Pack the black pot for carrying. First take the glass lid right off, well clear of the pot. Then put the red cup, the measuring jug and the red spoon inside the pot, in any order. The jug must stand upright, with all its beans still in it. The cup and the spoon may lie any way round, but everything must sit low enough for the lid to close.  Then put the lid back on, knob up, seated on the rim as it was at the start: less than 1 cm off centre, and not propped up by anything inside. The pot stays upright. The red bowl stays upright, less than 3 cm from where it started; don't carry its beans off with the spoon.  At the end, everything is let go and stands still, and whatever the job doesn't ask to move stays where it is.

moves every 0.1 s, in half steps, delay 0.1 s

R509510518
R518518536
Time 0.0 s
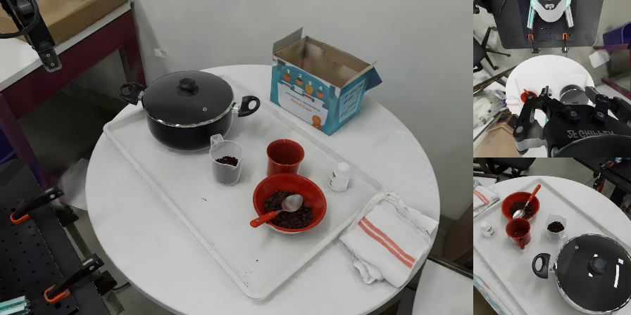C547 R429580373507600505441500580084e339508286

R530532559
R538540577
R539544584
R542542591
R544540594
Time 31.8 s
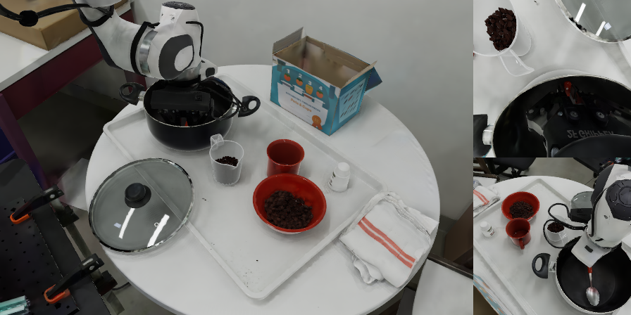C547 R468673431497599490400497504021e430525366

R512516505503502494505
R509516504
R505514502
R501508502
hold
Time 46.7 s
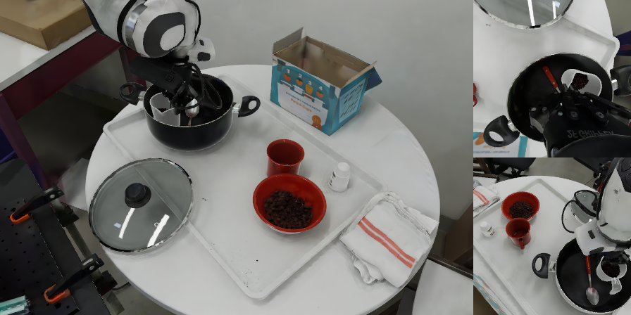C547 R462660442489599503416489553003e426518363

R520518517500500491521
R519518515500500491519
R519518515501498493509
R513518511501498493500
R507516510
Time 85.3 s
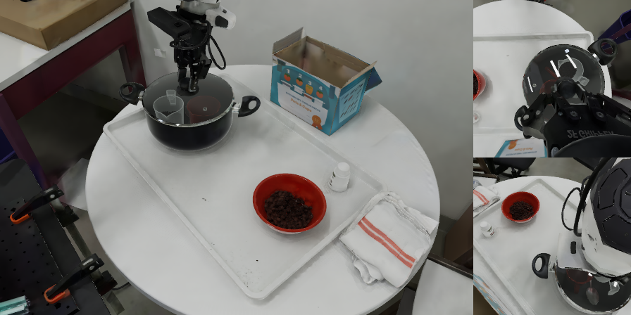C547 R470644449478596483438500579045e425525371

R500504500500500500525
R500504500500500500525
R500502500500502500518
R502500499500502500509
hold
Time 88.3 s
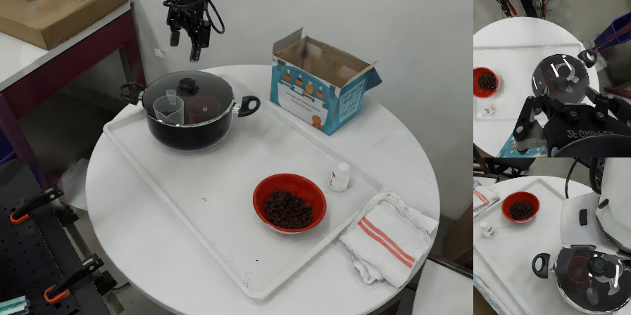C547 R469623449478596483439500579084e421517366

hold
hold
hold
hold
hold
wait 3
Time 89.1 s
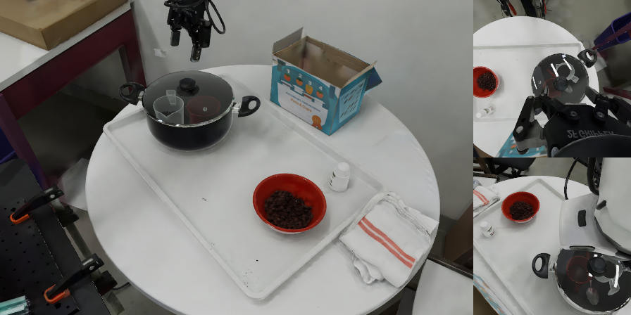C547 R469623449478596483439500579084e421517366

hold
hold
hold
hold
hold
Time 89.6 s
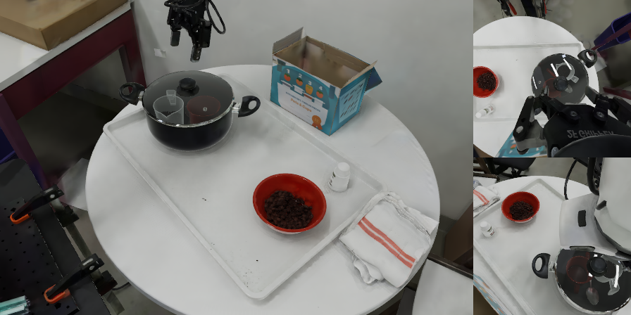C547 R469623449478596483438500579084e421517366

hold
hold
hold
hold
hold
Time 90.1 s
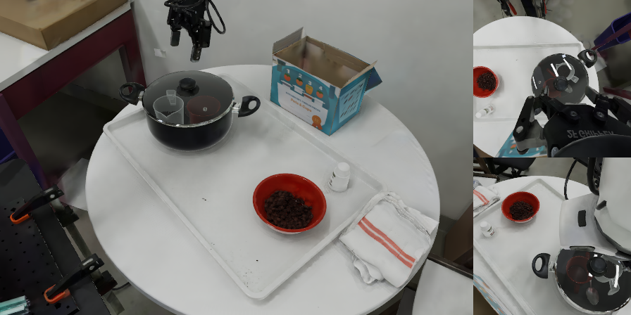C547 R469623449478596483438500579084e421517366

done
